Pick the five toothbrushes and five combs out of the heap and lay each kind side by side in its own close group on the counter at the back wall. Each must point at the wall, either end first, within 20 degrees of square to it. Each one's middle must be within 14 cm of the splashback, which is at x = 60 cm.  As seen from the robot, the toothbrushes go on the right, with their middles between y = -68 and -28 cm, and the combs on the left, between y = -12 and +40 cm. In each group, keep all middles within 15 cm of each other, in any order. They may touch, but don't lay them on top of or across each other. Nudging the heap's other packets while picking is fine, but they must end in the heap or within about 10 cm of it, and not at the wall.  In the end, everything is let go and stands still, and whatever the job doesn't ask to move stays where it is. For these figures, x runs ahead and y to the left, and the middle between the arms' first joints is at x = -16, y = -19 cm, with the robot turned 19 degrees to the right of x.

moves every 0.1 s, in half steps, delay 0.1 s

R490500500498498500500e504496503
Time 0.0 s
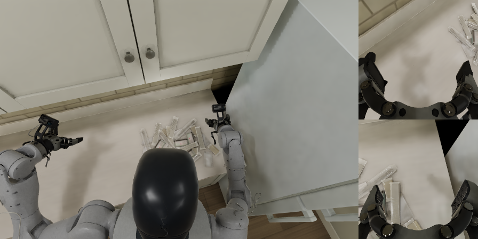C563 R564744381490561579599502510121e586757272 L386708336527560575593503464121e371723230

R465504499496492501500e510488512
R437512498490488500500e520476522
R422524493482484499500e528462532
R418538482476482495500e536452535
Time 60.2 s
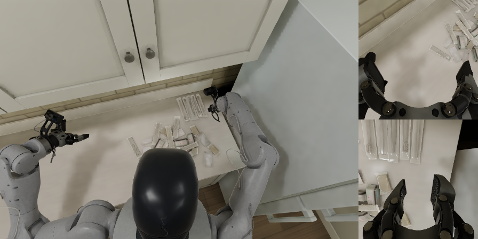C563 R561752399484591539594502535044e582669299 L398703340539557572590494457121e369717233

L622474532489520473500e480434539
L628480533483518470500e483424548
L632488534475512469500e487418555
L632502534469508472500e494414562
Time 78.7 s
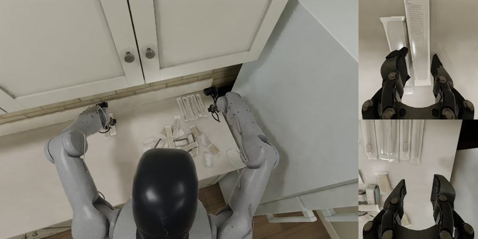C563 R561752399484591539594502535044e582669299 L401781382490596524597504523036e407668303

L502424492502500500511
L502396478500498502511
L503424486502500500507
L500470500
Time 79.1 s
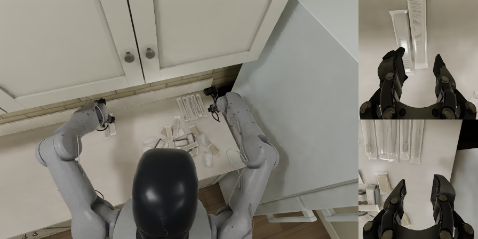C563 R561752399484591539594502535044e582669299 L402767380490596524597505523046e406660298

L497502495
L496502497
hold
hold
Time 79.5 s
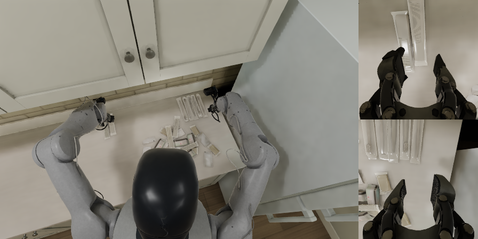C563 R561752399484591539594502535044e582669299 L402766380490596525597505522046e406658297

hold
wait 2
L531498506500510502500e511498504
L615498514501538504500e540492516
L732500510503576505500e577486525
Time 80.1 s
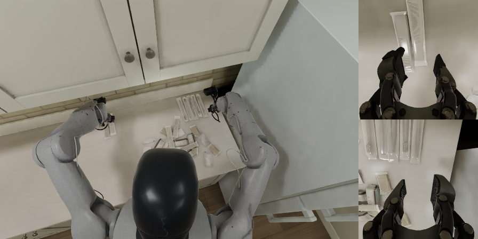C563 R561752399484591539594502535044e582669299 L406765380490596526598506517046e408657297

L824510477503606505500e606486529
L718510471502568502500e572492518
L730522426498574502500e579496515
L780532369497602504500e603500514
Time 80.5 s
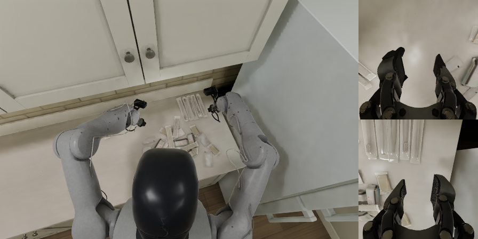C563 R561752399484591539594502535044e582669299 L455766377503595530592509461046e424655302

L724526382494578499500e582500510
L670528370494566501500e569504503
L660528356496572501500e571506500
L645528353492562498500e565506498
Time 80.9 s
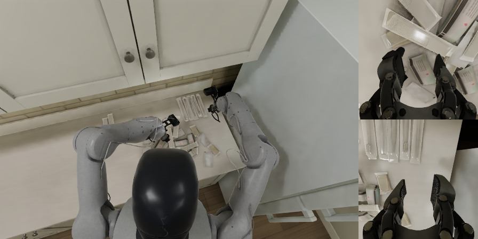C563 R561752399484591539594502535044e582669299 L498772352518596522556509418046e438655303

L553514437496524499500e527504499
L511502486
L502500498
hold
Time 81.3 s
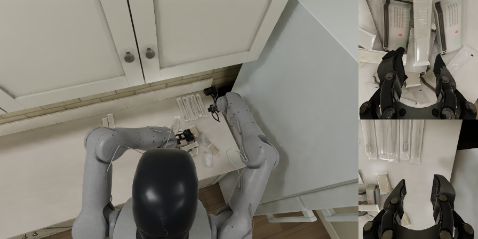C563 R561752399484591539594502535044e582669299 L510774339522596516540506408046e445656303

hold
L500504498
L499508496500504500500
L497512495
L495512493500504502500
L497512493
L497512493500504500500
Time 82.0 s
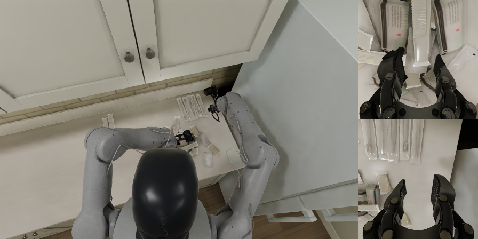C563 R561752399484591539594502535044e582669299 L509776338522596515537506407046e445657303

L497510493
L497510495
L498512498
L498514500
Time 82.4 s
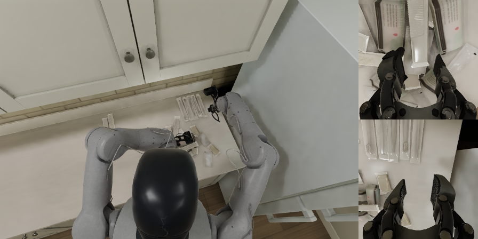C563 R561752399484591539594502535044e582669299 L509778337523596515536506407046e446657304

L500514500
L500512502
L500512500
L500512500
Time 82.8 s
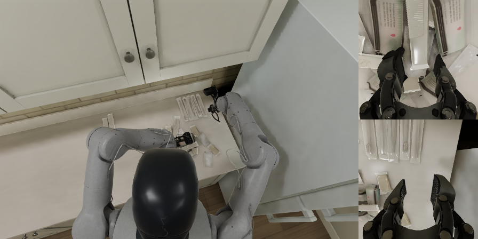C563 R561752399484591539594502535044e582669299 L509780337523596515536506407046e446659304

L500512500
L500512502
L500512502
L500500500
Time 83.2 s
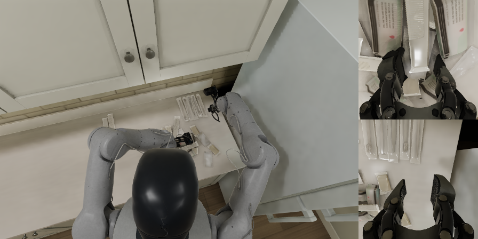C563 R561752399484591539594502535044e582669299 L509781338523596515536506407046e447660305

L500500500
hold
hold
L500502498500500498460
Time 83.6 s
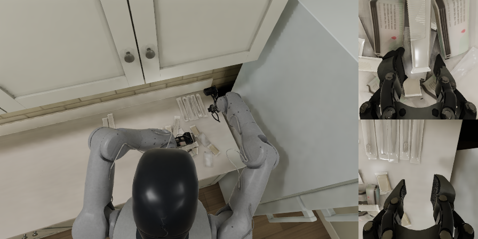C563 R561752399484591539594502535044e582669299 L509781338522596515536506407046e447660305

L500500498500500498460
L498500498500500500466
L498500500500500500472
L498466500500500500472
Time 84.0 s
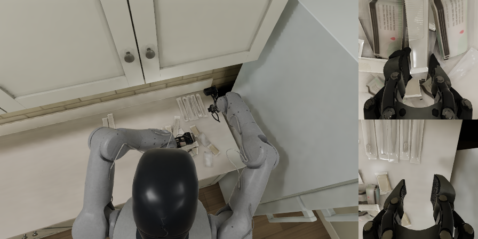C563 R561752399484591539594502535044e582669299 L510781338523596515536506407028e446659304

L498430500500500500472
L505406505
L507406505
L506442503
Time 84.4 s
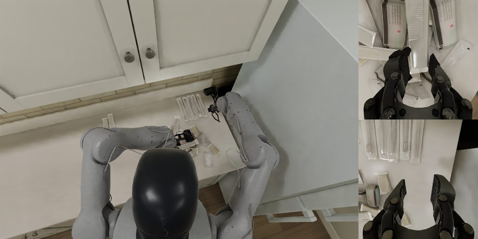C563 R561752399484591539594502535044e582669299 L509769337522596515536506407028e444653301

L505476505
L502496500
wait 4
L489500516500490498490e494500501
L446504557499464496490e477502504
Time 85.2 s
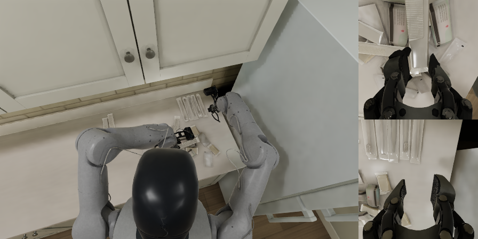C563 R561752399484591539594502535044e582669299 L509764338523596515538506408028e440650299

L382512605497432495490e456506508
L317522638497404495490e437512510
L260534637498388498490e425516508
L216542612498382500490e420520505
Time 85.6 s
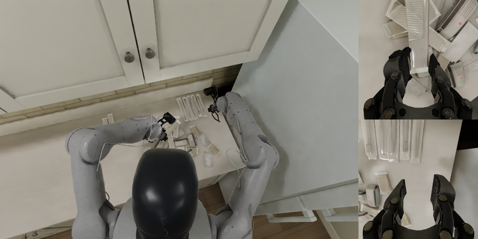C563 R561752399484591539594502535044e582669299 L483766359517596524579502439028e432651300

L199544570495384503490e420522501
L216542527495396505490e429522498
L272536497495420507490e446518496
L356524486497452506490e466512497
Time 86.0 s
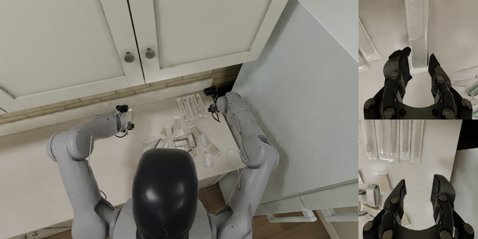C563 R561752399484591539594502535044e582669299 L427774372494596527599503512028e418655300

L440512493500482502490e486506499
L486504497
hold
hold
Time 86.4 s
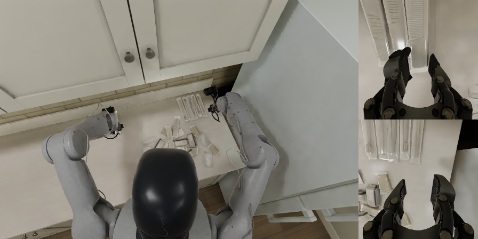C563 R561752399484591539594502535044e582669299 L415776371489596525597504526028e414656300

hold
L500522498498498502490
L499540496
L501536496
L500520498
L502506502500502500514
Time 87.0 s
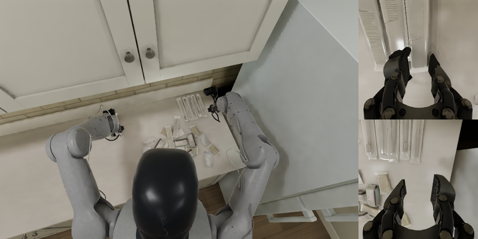C563 R561752399484591539594502535044e582669299 L414782371488596524596505527028e415659302

L502500500500502500509
L502480500500500500507
L502464500
L503424493502500500510
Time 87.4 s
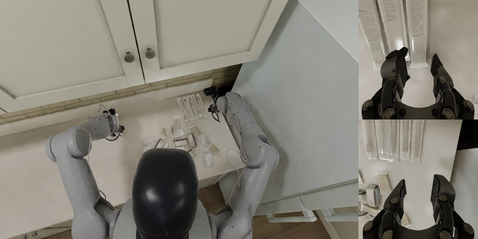C563 R561752399484591539594502535044e582669299 L415780370489597523596504526037e415658301

L504396480500500502510
L502426488502500502507
L500472500
L499500496
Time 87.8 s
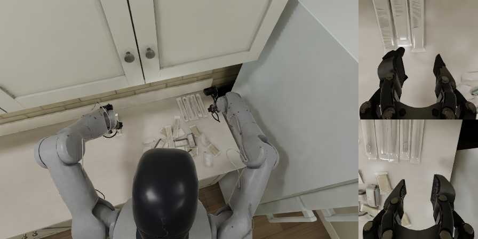C563 R561752399484591539594502535044e582669299 L416766368489596524596505527046e415649294

hold
hold
L510496512502504502500e509502506
L544492545504510509500e534512523
L602492585509518516500e569526544
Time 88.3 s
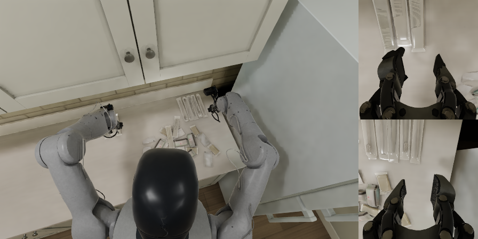C563 R561752399484591539594502535044e582669299 L417765370487596525597506525046e418650295

L674500603513528515500e601544556
L737516591515534509500e619562558
L782532557510532502500e627576549
L799544513505528495500e625586536
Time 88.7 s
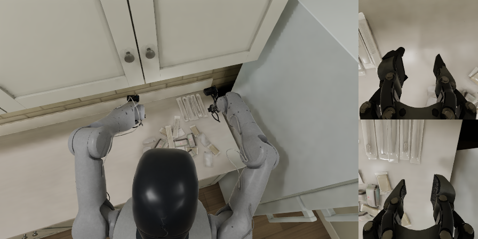C563 R561752399484591539594502535044e582669299 L453765388483592536599514509046e436658304

L781548477500524488500e612582520
L726542456497518485500e586568507
L640528462498510489500e551544502
L556512482499504496500e520518500
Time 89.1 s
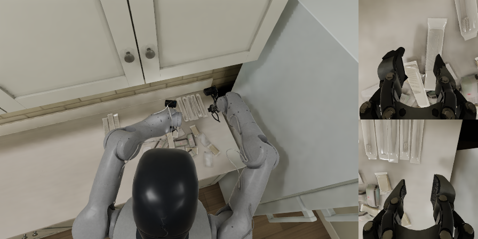C563 R561752399484591539594502535044e582669299 L502773384495592539600508495046e456672308

L511502498
L500498502
hold
hold
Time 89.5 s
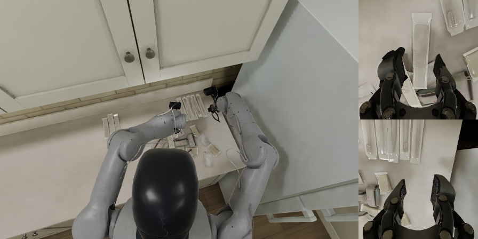C563 R561752399484591539594502535044e582669299 L506774383496592538600507494046e458674308

L501504504
L503508507500504500500
L503510507
L501510504498504500500
L501508506498504500500e488516508
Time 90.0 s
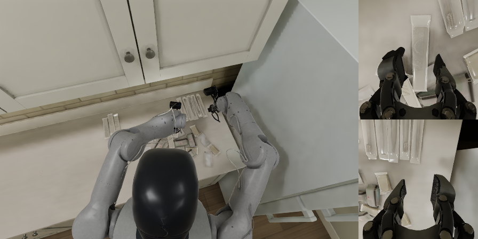C563 R561752399484591539594502535044e582669299 L507775384497592538599506492046e458676309

L500508508500504500500e486518510
L503510507498504498500
L501510504
L499510504
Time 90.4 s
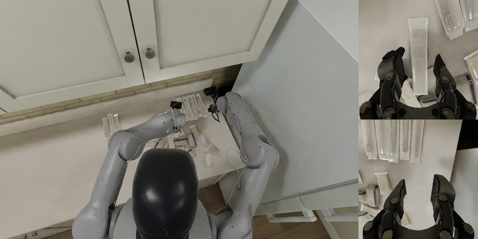C563 R561752399484591539594502535044e582669299 L507776386499593538599506488046e457678310

L500510500
L500512498
L500512500
L500512500e491514506
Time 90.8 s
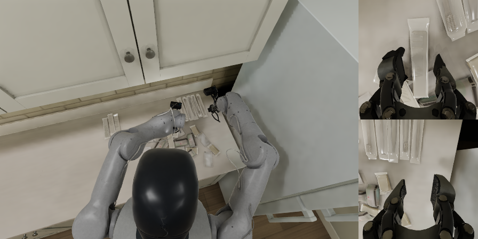C563 R561752399484591539594502535044e582669299 L507778386499593538599506488046e457680310

L500512500e489514506
L500514498
L500510500
L500510502
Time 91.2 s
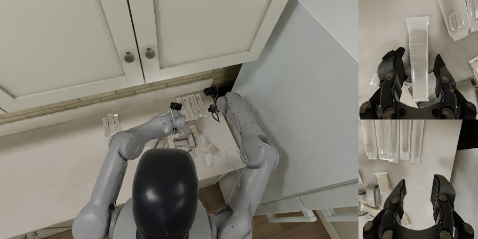C563 R561752399484591539594502535044e582669299 L507781386499593538599506488046e456682311

L500510502
L500508498
L500508498
L500510500
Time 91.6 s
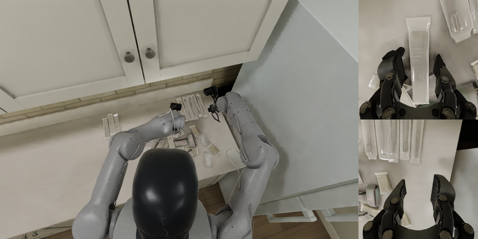C563 R561752399484591539594502535044e582669299 L507782386499593538599506488046e456684311

L500508498
L500508500
L500510500
L500508498
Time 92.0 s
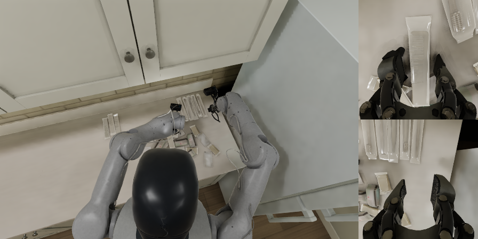C563 R561752399484591539594502535044e582669299 L507783386499593538599506488046e456684311

L500500500
hold
hold
hold
